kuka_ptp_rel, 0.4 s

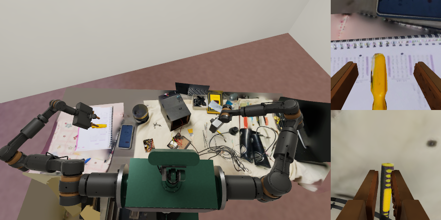R joints -6 61 143 97 78 -51 -152, 436 -322 13, -1 0 -100, 71 -70 0, 10. L joints -115 -23 125 -108 -99 70 62, 424 457 107, 4 -58 -81, -100 -7 0, 47. Camera -130 32 1237, 50 -1 -87, 2 -100 2

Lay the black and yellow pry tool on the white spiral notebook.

R: PTP_REL {A1 0.04, A2 0.16, A3 0.28, A4 -0.20, A5 -0.11, A6 0.29, A7 0.04}
R: GRIP(0.0)
L: GRIP(47.3)
